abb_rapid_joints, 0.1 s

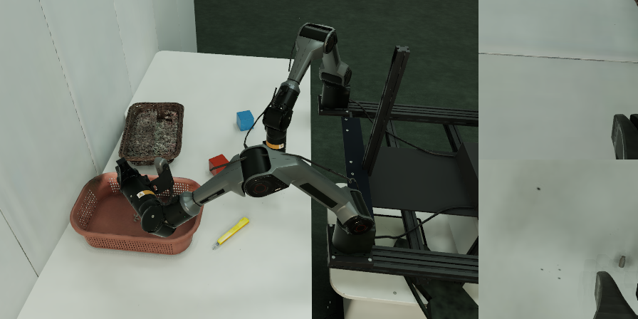R joints 63 125 -80 0 51 38, 185 45 37, -4 0 -100, 41 -91 -2, 22. L joints 12 137 -96 76 -65 33, 581 228 204, 64 -77 -9, -15 -1 -99, 4. Camera 215 966 968, 6 -73 -69, -100 -9 1
T_ROB_R: MoveAbsJ [62.7,125.3,-80.4,-0.5,51.2,37.5], vmax, fine, tool0;
T_ROB_R: g_MoveTo 22.1;
T_ROB_L: MoveAbsJ [12.2,136.9,-95.6,76.5,-65.1,32.5], vmax, fine, tool0;
T_ROB_L: g_MoveTo 3.8;

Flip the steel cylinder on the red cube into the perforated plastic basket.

T_ROB_R: MoveAbsJ [61.1,128.2,-84.3,2.8,56.7,38.1], vmax, fine, tool0;
T_ROB_R: g_MoveTo 23.1;
T_ROB_L: MoveAbsJ [12.0,136.7,-94.3,75.2,-65.3,69.6], vmax, fine, tool0;
T_ROB_L: g_MoveTo 0.0;
